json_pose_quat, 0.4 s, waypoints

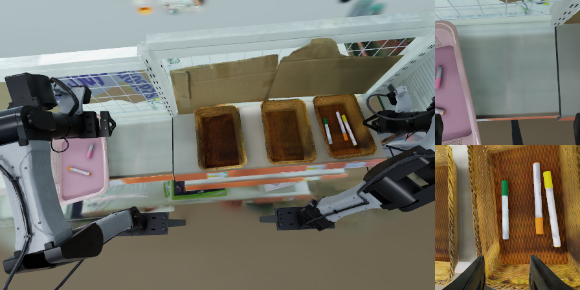R 299 -530 192, 42 25 -87, 1 -96 -27, 35. L 275 354 313, 44 1 -90, 1 -100 0, 98. Camera 1 -6 846, 35 1 -94, -4 -100 -3
{"right": {"position": [0.299, -0.530, 0.192], "rotation": [0.134, -0.967, 0.024, -0.213], "gripper": 0.035}, "left": {"position": [0.275, 0.354, 0.313], "rotation": [0.002, -0.974, -0.004, -0.227], "gripper": 0.098}}

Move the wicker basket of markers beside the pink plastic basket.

{"right": {"position": [0.318, -0.609, 0.138], "rotation": [0.204, -0.954, 0.014, -0.219], "gripper": 0.034}}
